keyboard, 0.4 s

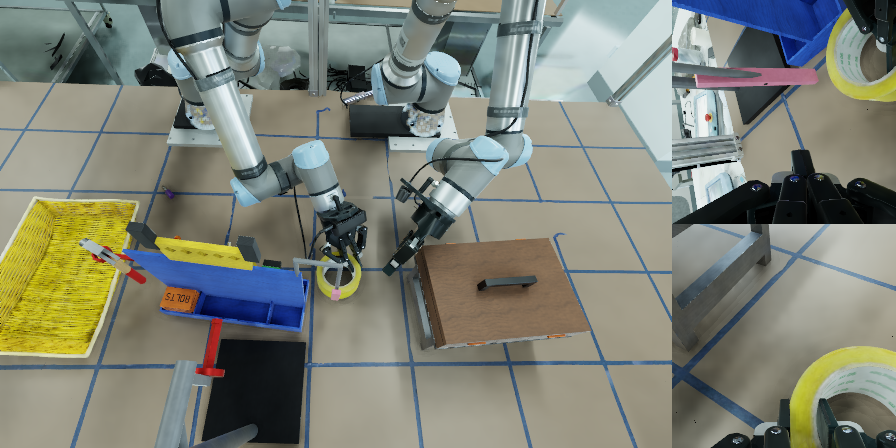R 88 757 301, 39 71 -59, -84 1 -55, 22. L 150 636 246, -56 61 -56, 30 78 55, 0. Camera 813, 5 87 49, 100 -5 0

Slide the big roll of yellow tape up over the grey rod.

R> a2 s18 x22
